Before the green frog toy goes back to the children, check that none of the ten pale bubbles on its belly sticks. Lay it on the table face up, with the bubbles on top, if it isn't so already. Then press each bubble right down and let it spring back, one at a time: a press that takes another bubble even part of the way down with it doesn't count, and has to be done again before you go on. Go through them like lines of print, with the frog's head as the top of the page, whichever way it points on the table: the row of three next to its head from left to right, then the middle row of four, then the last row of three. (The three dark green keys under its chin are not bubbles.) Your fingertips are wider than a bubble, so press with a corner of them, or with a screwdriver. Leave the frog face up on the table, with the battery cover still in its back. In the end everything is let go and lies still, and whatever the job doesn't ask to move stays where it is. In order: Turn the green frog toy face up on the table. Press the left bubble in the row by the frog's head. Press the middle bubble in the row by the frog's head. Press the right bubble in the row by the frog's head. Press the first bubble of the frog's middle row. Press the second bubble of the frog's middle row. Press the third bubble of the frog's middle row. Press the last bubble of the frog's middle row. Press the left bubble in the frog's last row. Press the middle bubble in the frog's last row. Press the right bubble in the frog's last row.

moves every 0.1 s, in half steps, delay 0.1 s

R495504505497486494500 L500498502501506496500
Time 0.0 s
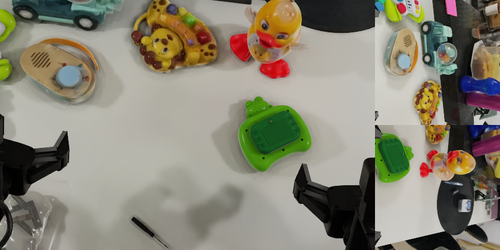C573 R558700297500559581600501499107e559693182 L445697314520555581596504473107e413693201

R491508511492470489500 L503496504503512494500
R492508515492464485500 L497498504503514494500
R494506517492466483500 L497498504501514492500e453480492
R490508515492466485495 L495498505501512492500e451478494
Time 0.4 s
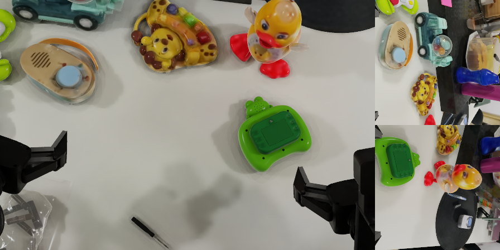C573 R556702299487564576597493522107e573690187 L447695314533552579593498463107e408691200

R490506517492466485495e602456541 L491498505503512494500
R492508515492466485494e605446542 L496500503503514494500
R498506518492466483500 L496500503501514494500
R492510515492464485500 L497498504501514492500
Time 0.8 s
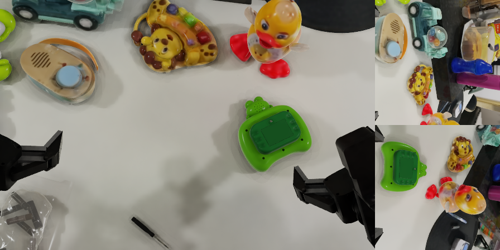C573 R554704301476571567587486546100e592681195 L447694315544548576588494453107e401688199

R492508515492464485500 L497498506503512492500
R494510513492466483500 L497498504503512492500
R494508517492466485500 L498500502503514492500e472482500
R492508515492466485495 L497498504503514492500e472484504
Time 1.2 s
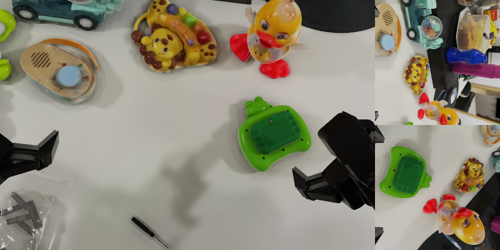C573 R551706304467577555571482568100e605668205 L447692316554542573582490444107e397685199

R496508517492466483495 L497500504501514494500
R494508515492464485495 L497498504501514494500
R496508517492466485500 L497496506503514492500
R494508515492466483500 L497494506503514492500
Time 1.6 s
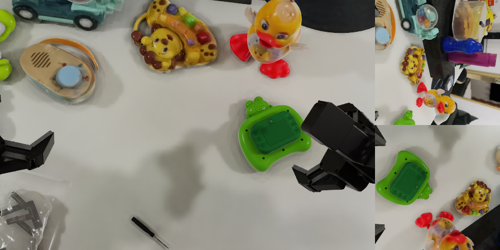C573 R550708306464584541549480585095e611658216 L447692317564538567575486435107e392683201

R492508515494466485500 L499496506503514492500
R494508517494466485500 L499494508503512492500
R496508515492466485500 L499496506503512492500
R490506517492466485495 L501494506505514491500
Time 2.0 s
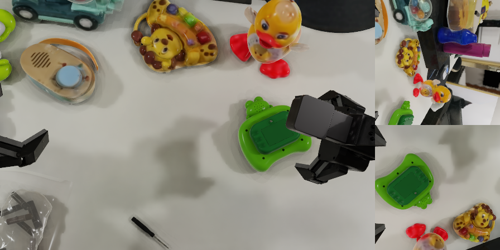C573 R548710309465590526524482595095e611654225 L447690318573532560567484428107e390682203

R490508517492466485495 L499496506503514492500
R490508517492466487494 L499496506503514492500
R492508517492466487500 L501496506503514492500
R492508517492466485500 L501496506503514492500
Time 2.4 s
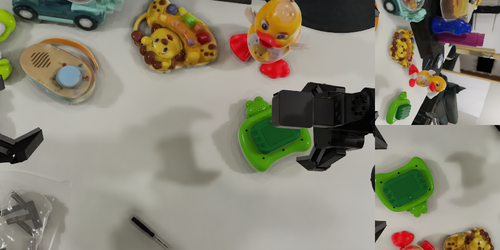C573 R546711312469594512498487599088e608652234 L447689318581526553558482421107e389682207

R490508515492466485500 L501494506503516492500
R490506515492470487500 L501496506503514492500
R494506515492474489500 L501496506501510492500
R496504513495478493500 L501498504501508494500
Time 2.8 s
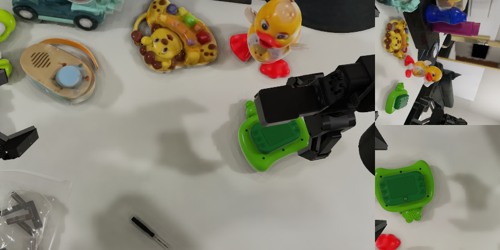C573 R545713314477597500475494597088e604652242 L448688319587520545549480415107e387682211

R495504511497480492495 L501496504503510496500
R495506511495478491495 L501498504501510494500
R493506509495476491500 L501498504501508494500
R495502509497488494500 L500498502501504496500
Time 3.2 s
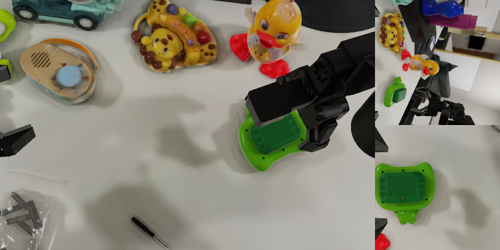C573 R544714316483598493459499591083e601651247 L448688320591516539542479412107e387682213

R499500504
hold
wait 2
R487526494500498498495
R472552488500498500495
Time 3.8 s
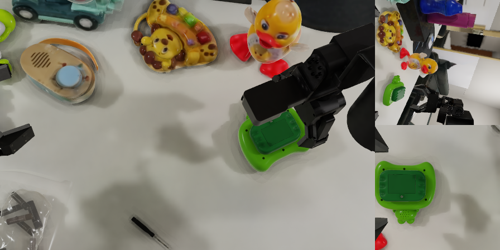C573 R543715317485599494458499591082e599652249 L448688320591515539542480411107e387682214

R472550484
R488542489498500500495
R498540498500500500495
R499536496498500500495
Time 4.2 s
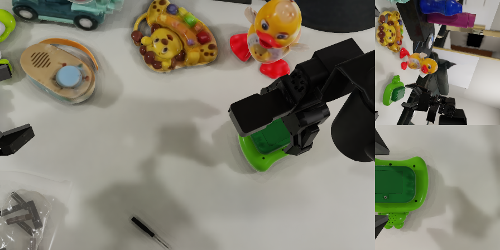C573 R540724315484599493458499591076e597655249 L448688320591515539542480411107e387682214

R499526496
R498514498500500500468
R498506498500500500469
R498502498500500500478
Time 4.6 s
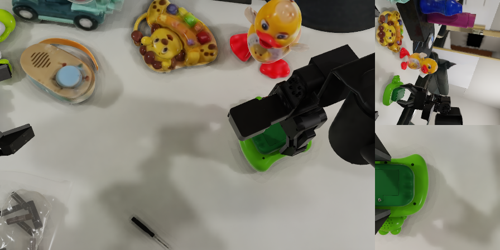C573 R540727315484598493458500591056e596656249 L448688320591515539542480411107e387682214

R496500499500498500487
R496474499501500504487 L518498500502506498500
R494450497499500506487 L534496497501510496500
R492440503500504516490 L542496498501512494500
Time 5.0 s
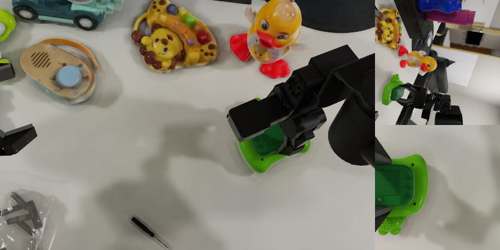C573 R539724314483598491458500591056e598656248 L451687320592513536538479410107e388683216

R489444506501506524490 L542494498503512494500
R488452502500508530490 L542494498503510494500
R484458498499510534490 L542496496503510494500
R486460498499510536490 L542496496503512494500
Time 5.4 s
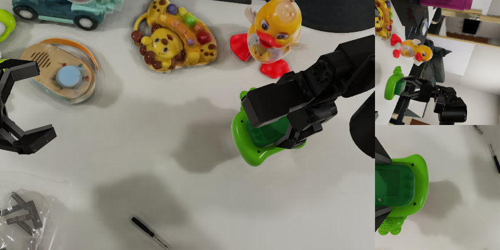C573 R536713314462592492463493593056e601654245 L460686319596508528529480407107e390685220

R486460498499508536490 L542496498501512494500
R486462500497510537490 L542496498501512494500
R486462502497510535490 L542496498503512494500
R488462500499510534490 L542496498503510494500
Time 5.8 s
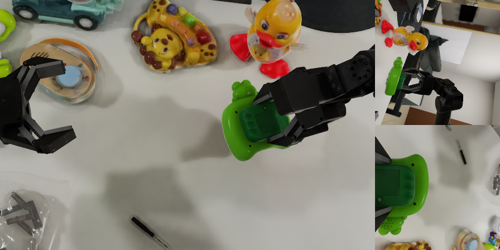C573 R532705314439579493472486595056e603656240 L468685318598503520520480404107e393687224

R486460500499510536490 L542494498503510494500
R488462500497510537490 L542494496503512494500
R488462500497510537490 L542496498503512494500
R488462500499510534490 L542496498503510494500
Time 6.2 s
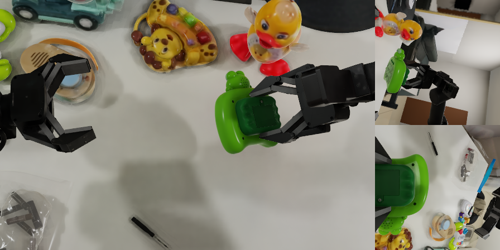C573 R528697313420559497482481597056e604658236 L476684318599497512511481402107e398689229

R486462500499510534490 L542496498503510494500
R486460498497510537490 L542496498501512494500
R486462498497510537490 L542494498501512494500
R486462498497508537490 L542494498503510494500
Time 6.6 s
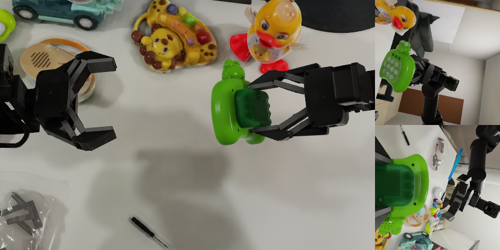C573 R525688313407537502494480598056e604662232 L485683317600492504502482402107e403691234

R484460498497508537490 L542496498503510494500
R484460500497510537490 L542496496503512494500
R484460498497510537490 L542494498503512494500
R490476499499506522490 L526496501502506498500
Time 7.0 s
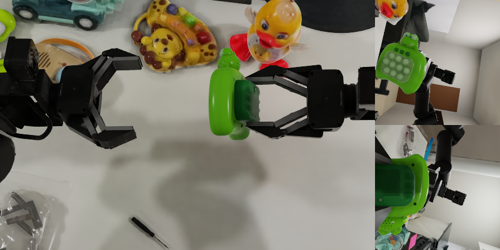C573 R521680313401512507505482598056e602666229 L493682316599487495493484401107e408692238

R492478499501504520490 L522498499502506498500
R490470501499506524490 L524498499501506496500
R490476499497506523490 L528498498501506496500
R494484499500504512490 L516500500
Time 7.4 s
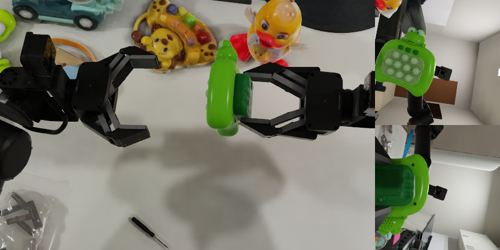C573 R520676313401498510510485598056e600670227 L498681316598485491489485402107e411693241

R496484499502504512490 L512500500502504500500
R496482499500504514490 L512500500502504498500
R494484499500502514490 L514498500
R494482501500502512490 L514500498500504498500
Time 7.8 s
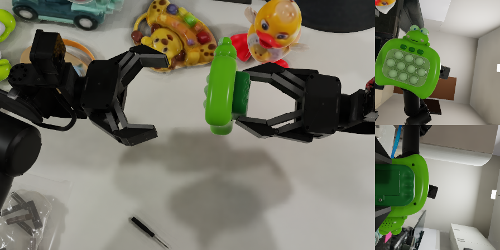C573 R518674312401490512514486598056e599672225 L500681316598484488486486402107e414693243

R496482501500504512490 L514498498
R496482501500504514490 L514498500502504498500
R496488499499502510490 L510500501
R500494500 L504502501e491496507
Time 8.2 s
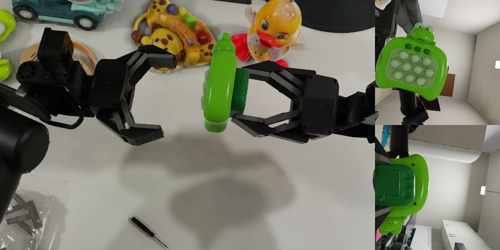C573 R517671312402483514516487598056e597674225 L503680316597482486483487402107e415693244

R502496502 Le486494504
R502494502
R502496500
R502496500
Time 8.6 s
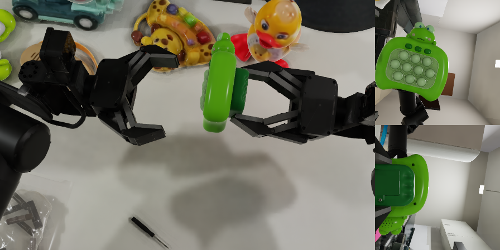C573 R518671312403482514517488598056e597674224 L503681316597482486483487402107e415692245

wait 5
L522494497
L544488494
L535488491
L529490492
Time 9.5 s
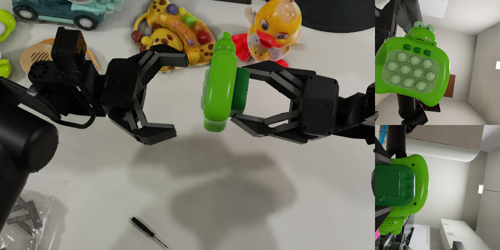C573 R518671312403482514517488598056e597674224 L508680315597482486483487402107e416693246

L532490496
L535488491502504500500e506496515
L522492495e496492515
L518496496
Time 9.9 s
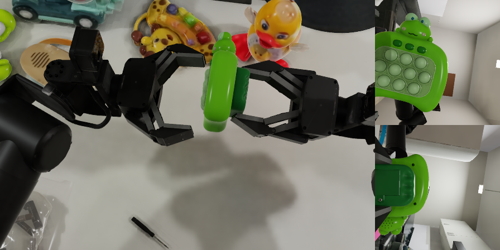C573 R518671312403482514517488598056e597674224 L513678314597483485483488402107e418693248

L518498496
L518496496
L516496496
L516496496
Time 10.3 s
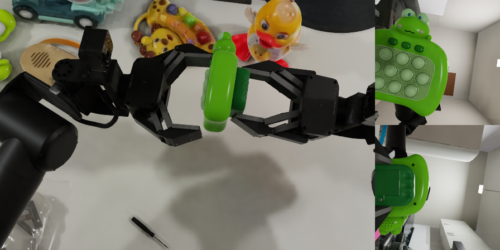C573 R518671312403482514517488598056e597674224 L516678314597483485483488402107e418692249

L516496496e493494509
L516496496e491494511
L510500497
L506500497498500500471
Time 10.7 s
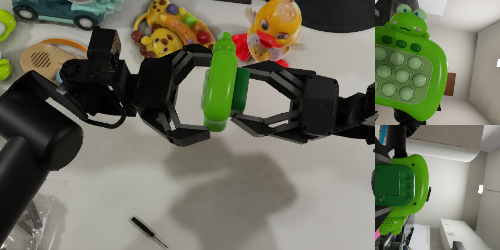C573 R518671312403482514517488598056e597674224 L519677314597483485482488402107e418691250

L502498498500500500471
L501498496500502500478
L500498498500500500487
L500498498500500500487
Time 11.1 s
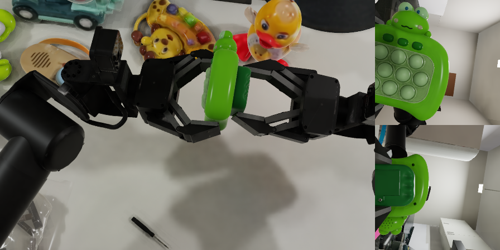C573 R518671313403482515517487598056e597674224 L519677314597483485483487402091e418691250

L500498498500500498487
hold
hold
hold
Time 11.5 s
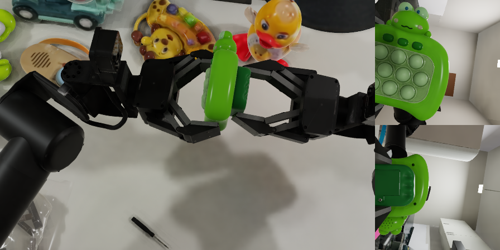C573 R518671312403482515517487598056e597674224 L519677313597483485483487402091e418692250

hold
R498500500500500500524
R498500500500500500524
R514504498500500500525
R530506498500500500511
